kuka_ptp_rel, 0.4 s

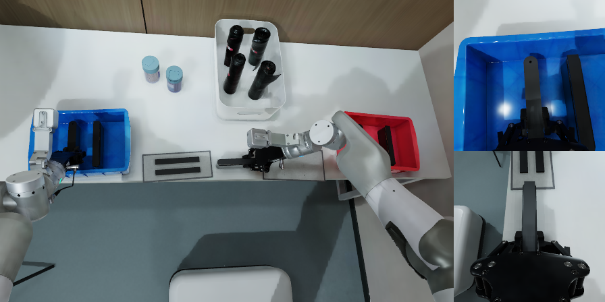R joints 73 4 -109 -24 51 -2 59, 529 15 42, -4 60 -80, 100 6 0, 21. L joints -61 61 89 -62 -94 22 2, 544 504 46, 59 4 -80, 7 -100 0, 21. Camera 298 210 875, 29 -15 -94, -2 -99 15

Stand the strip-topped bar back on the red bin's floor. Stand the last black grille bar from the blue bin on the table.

R: PTP_REL {A1 6.14, A2 11.78, A3 0.73, A4 -19.35, A5 1.29, A6 8.10, A7 -5.69}
R: GRIP(8.8)
L: PTP_REL {A1 -5.51, A2 6.60, A3 -2.23, A4 -9.85, A5 -0.26, A6 7.53, A7 2.97}
L: GRIP(8.7)
